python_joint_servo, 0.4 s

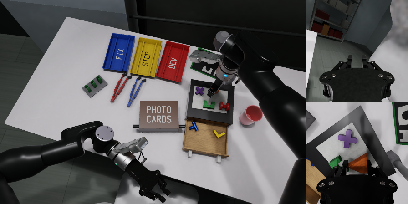R joints 94 17 -108 -54 36 56 63, 542 -160 108, 0 -1 -100, 88 -48 0, 36. L joints -20 53 60 -115 -52 14 -59, 131 -48 167, -44 -90 -1, -80 39 46, 20. Camera 151 -11 855, 36 9 -93, 24 -97 0
right.servo_j([1.637, 0.304, -1.883, -0.938, 0.620, 0.981, 1.096])
right.gripper.move(0.036)
left.servo_j([-0.348, 0.933, 1.052, -2.008, -0.915, 0.251, -1.032])
left.gripper.move(0.020)

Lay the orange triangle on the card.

right.servo_j([1.576, 0.303, -1.867, -0.922, 0.625, 0.952, 1.042])
right.gripper.move(0.000)
